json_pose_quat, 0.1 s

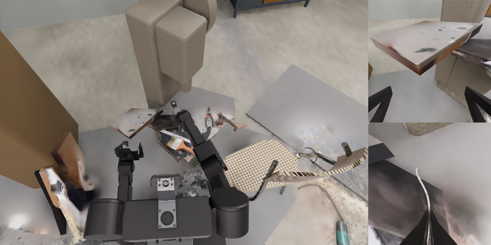R 614 -47 28, 49 22 -84, 42 -91 1, 2. L 442 217 56, 92 -3 -38, -2 -100 1, 99. Camera -102 -47 1205, 50 -3 -86, -7 -100 0
{"right": {"position": [0.614, -0.047, 0.028], "rotation": [0.057, -0.938, -0.207, -0.273], "gripper": 0.002}, "left": {"position": [0.442, 0.217, 0.056], "rotation": [0.011, 0.831, -0.006, 0.557], "gripper": 0.099}}

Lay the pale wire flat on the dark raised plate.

{"right": {"position": [0.614, -0.037, 0.019], "rotation": [0.060, -0.937, -0.216, -0.270], "gripper": 0.000}}
